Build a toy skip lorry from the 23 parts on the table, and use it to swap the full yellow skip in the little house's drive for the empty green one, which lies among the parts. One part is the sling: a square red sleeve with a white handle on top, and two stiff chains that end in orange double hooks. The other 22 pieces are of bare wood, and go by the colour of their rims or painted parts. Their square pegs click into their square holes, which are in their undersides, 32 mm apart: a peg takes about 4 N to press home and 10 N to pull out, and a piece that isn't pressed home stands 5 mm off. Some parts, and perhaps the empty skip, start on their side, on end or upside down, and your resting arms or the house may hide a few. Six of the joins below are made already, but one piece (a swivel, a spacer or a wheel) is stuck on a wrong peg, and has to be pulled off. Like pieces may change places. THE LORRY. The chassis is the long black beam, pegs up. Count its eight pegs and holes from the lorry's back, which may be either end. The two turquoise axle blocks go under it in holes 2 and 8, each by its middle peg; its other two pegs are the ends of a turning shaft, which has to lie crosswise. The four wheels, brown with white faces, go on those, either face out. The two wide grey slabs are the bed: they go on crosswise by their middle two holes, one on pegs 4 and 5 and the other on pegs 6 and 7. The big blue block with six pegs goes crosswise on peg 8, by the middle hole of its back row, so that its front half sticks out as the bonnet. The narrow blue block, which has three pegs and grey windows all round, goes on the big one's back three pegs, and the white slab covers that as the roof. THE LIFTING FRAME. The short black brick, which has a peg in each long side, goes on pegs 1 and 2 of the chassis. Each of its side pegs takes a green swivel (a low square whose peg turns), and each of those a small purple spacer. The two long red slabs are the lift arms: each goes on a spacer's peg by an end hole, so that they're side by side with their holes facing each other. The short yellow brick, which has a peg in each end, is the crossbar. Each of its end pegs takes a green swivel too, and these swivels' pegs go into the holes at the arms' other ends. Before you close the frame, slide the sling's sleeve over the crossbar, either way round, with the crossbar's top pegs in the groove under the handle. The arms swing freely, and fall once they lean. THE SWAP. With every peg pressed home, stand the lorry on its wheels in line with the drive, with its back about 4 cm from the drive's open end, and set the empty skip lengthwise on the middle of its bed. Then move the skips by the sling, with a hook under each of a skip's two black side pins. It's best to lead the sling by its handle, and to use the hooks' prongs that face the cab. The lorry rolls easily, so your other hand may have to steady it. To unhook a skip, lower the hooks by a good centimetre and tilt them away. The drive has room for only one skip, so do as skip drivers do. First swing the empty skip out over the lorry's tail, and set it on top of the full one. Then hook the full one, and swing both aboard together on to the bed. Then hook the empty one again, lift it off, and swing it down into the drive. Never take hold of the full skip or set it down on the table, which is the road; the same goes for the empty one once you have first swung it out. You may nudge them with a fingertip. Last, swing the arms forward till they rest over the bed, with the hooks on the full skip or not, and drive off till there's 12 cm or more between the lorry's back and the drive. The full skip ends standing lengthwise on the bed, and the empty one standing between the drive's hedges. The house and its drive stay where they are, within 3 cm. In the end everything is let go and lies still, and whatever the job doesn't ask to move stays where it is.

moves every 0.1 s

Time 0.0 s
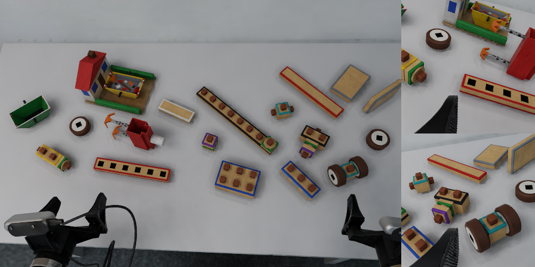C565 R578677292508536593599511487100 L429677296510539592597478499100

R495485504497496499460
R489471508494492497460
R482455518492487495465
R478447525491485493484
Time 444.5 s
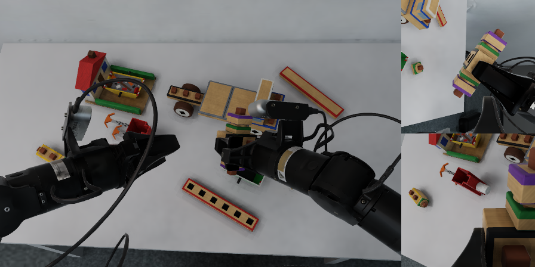C565 R507643310447566553583553517063 L483621299579541545547412497051

R488492496484509518490 L493504500509501506500
R487496498483509517490 L494507502508500506500
R486497500482509516490 L494509504508500506500
R485498501482510516490 L494510506507500506500
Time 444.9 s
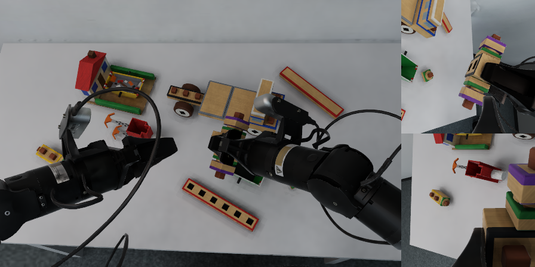C565 R504644309441567546574568496063 L481623300578542547552416489051

R484499502482510516490 L495511507507500506500
R484501503482511515490 L496512508506500506500
R484501505482511515490 L495514510505499506500
R484501506482511516490 L495516511505499507500
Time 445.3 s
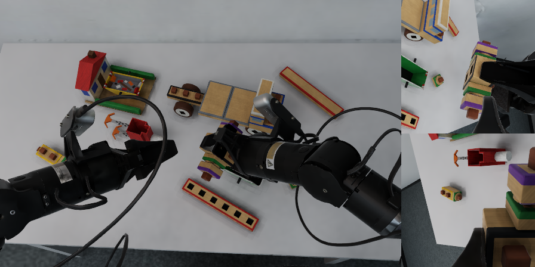C565 R500647308437568538562573472063 L481625301576544547557420482051

R484501508483512516490 L495518511504499507500
R485501509483512515490 L496519511504499508500
R486502510483513514490 L496520512504499508500
R487503511482513514490 L496520512504499508500
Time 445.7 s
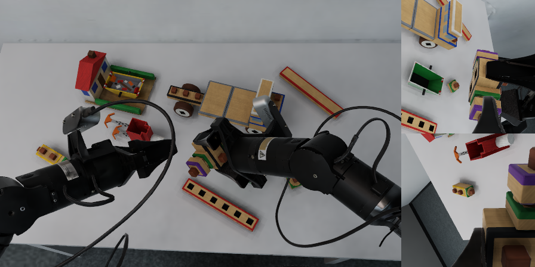C565 R496650309433567532547572449063 L480630304573547549563425479051

R487502512482514514490 L496520511504500508500
R487502513482514514490 L497520510504501507500
R488502513483515514490 L497520509503501507500
R489501514483515513490 L497519509503501507500
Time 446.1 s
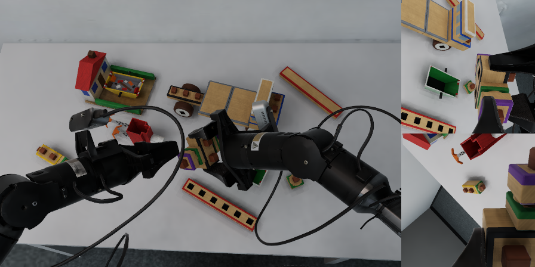C565 R492652311429564528530564429063 L479636306571551549568431474051

R490502515483515513490 L496519509503500507500
R491503516482515512490 L495519509504500507500
R491503517482516513490 L495520509504500508500
R493502517484515512490 L498520510503500507500
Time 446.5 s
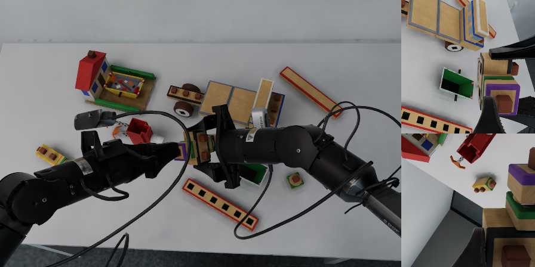C565 R489655315425562525511549414063 L479641308567554550572437471051

R494500516487514511490 L500520511503500506500
R496499513491510508490 L500516509502500505500
R499498510495507505490 L502513508502500503500
R500498508498505503490 L503511508
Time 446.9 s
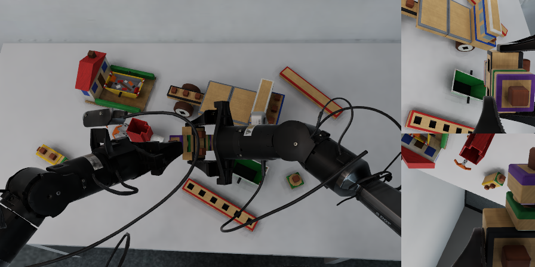C565 R488656317423559526501541409063 L479645311565557550575441470051

R501497507500504502490 L504509507
R501497507500503502490 L505509507
R501497507501503502490 L505509506
R500498506 L505509506
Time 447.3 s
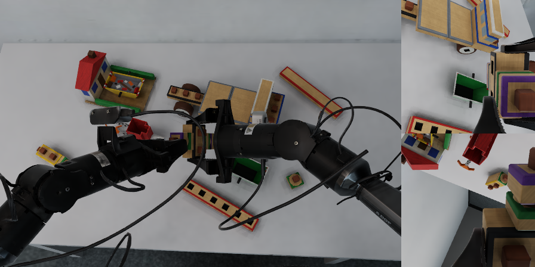C565 R488656318423558527498540408063 L481647312565557550575442469051

R500498504 L503507505
L502505503
L500504502
L500503501
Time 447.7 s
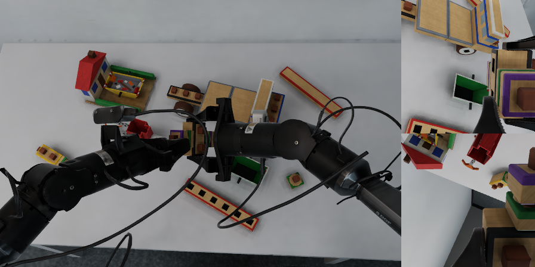C565 R488655319423557528497541409063 L482648313565557550575442469051

L499504501
L499504501
L500503501
hold
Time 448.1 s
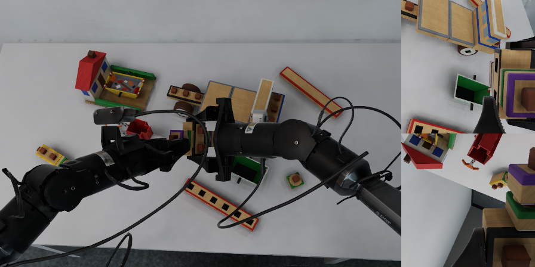C565 R488655319423557528497541409063 L482649313565557551575442469051

hold
hold
hold
L505504503
L509507506
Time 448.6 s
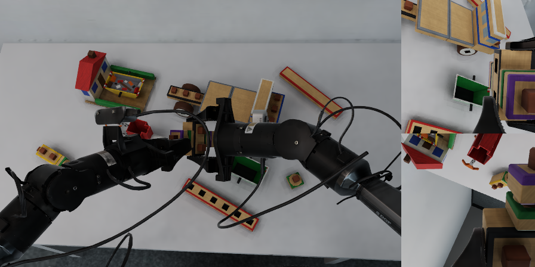C565 R488655319423557528497541409063 L483649314565557551575441470051

L509507506
L508507506
L507505506
L506505506
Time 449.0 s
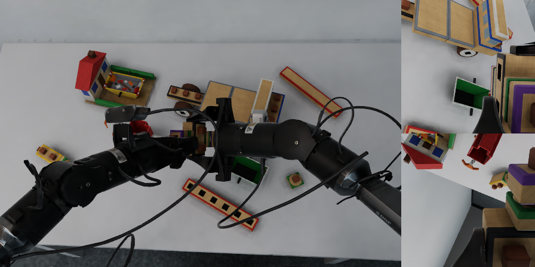C565 R488655319423558528497541409063 L486652316564557551575441470051

L504503504
L504502503
L504503503
L505504504
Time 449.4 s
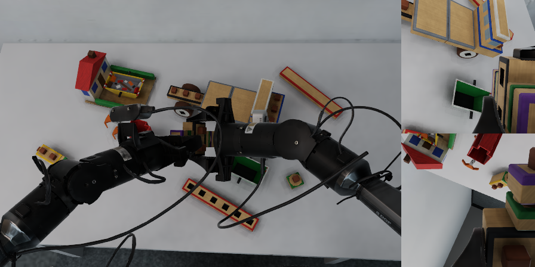C565 R488655319423558528497541409063 L487653317564557551575441470051

L505504504
L504502503501500501460
L502500501501500501460
L500499501501500501465
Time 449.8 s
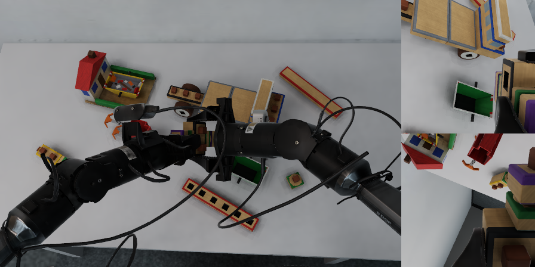C565 R488655319423558528497541409063 L488655318564557551576442471032

L501498500501501500470
L501498500501501500470
L500498500501501500470
hold
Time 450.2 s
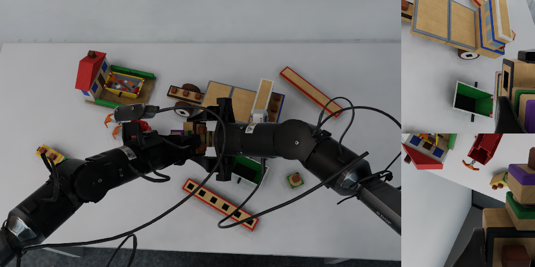C565 R488655319423558529497541409063 L488655318564557551576442470032

hold
hold
hold
hold
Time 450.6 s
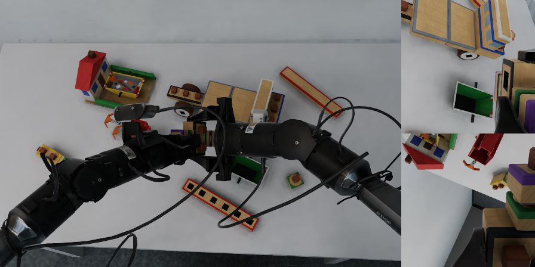C565 R488655319423557529497541409063 L488655318564557551576442470032

R500500500 L500500500
L500500501
R500500500500500500527
R500500500500500500527
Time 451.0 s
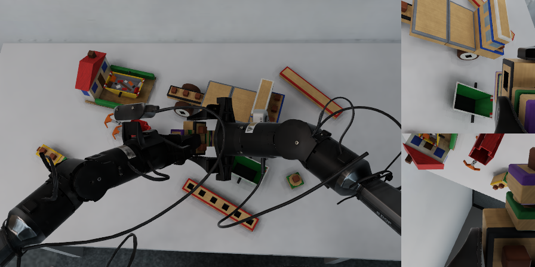C565 R488655319423557529497541409076 L488655318564557551576442469032

R500500500500500500522
hold
hold
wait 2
R507495498 L500500500499499500490
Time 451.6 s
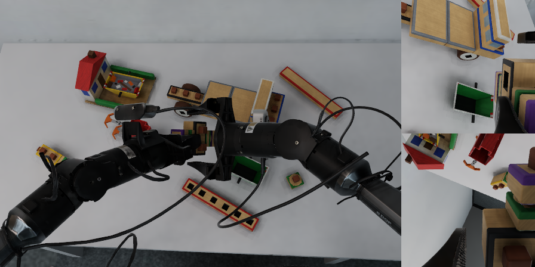C565 R488655319423557529496541409089 L488655318564557551576442469032

R513491495
R521485492
R527482489
R532486489505498496500 L502502499500501502490
